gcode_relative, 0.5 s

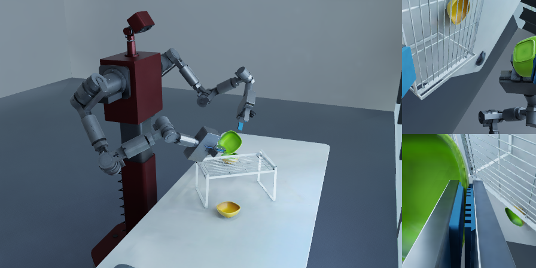R 487 -140 283, 44 79 -42, -56 -12 -82, 2. L 499 170 302, 11 -84 -53, 46 -43 78, 71. Camera 949 -1678 939, -32 88 -34, 94 34 0

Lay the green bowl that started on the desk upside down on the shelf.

T1 G91 G1 X11.3 Y87.6 Z58.7 A17.6 B3.0 C-6.2 S0.0
T2 G91 G1 X34.3 Y-82.5 Z59.7 A-11.0 B10.6 C13.5 S71.2
